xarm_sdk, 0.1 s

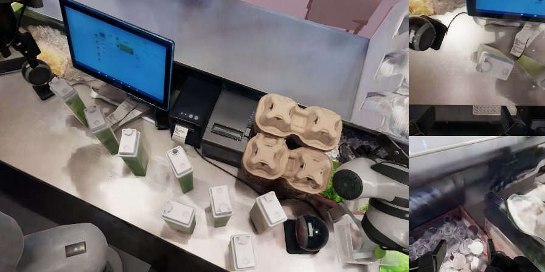R 633 -350 72, 64 -47 -61, -58 -81 1, 59. L 385 693 305, -20 0 -98, 1 -100 0, 89. Camera 105 27 906, 41 18 -89, 41 -91 0
right.set_servo_cartesian([633.4, -350.1, 72.3, 179.4, -52.7, -35.2])
right.set_gripper_position(565)
left.set_servo_cartesian([384.8, 693.2, 305.5, 179.9, 11.3, 0.3])
left.set_gripper_position(850)

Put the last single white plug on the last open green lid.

right.set_servo_cartesian([635.3, -351.3, 70.8, 179.7, -52.8, -35.0])
right.set_gripper_position(559)
left.set_servo_cartesian([384.8, 693.1, 305.6, 179.9, 11.3, 0.3])
